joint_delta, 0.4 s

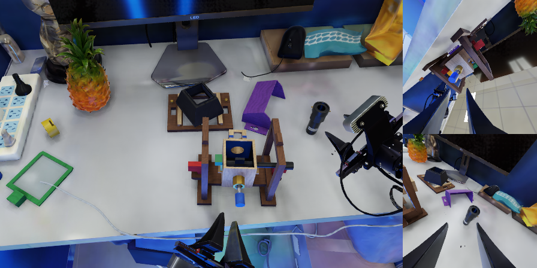R joints -29 90 28 39 -42 -36, 380 -378 113, 91 25 -33, 36 -88 32, 49. L joints -74 132 47 86 -44 -139, 259 -106 79, 88 -47 -4, 39 68 63, 29. Camera 71 -12 607, 59 -15 -80, -25 -97 0

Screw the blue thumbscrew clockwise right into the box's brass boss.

R494736515851476728501 L483544566504430365501
